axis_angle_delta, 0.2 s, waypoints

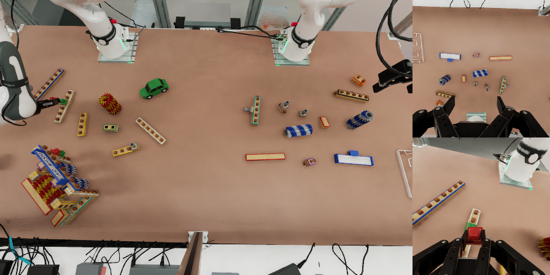R 379 -720 97, -65 7 -76, -8 98 16, 32. L 556 498 503, -7 -2 -100, 0 -100 2, 88. Camera 839 24 935, -32 0 -95, -1 100 0

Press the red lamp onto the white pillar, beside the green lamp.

right position: -0.3 -1.4 -1.8; rotation: -0.54 0.35 -0.76 10.8; gripper: 0.0
left gripper: 8.8
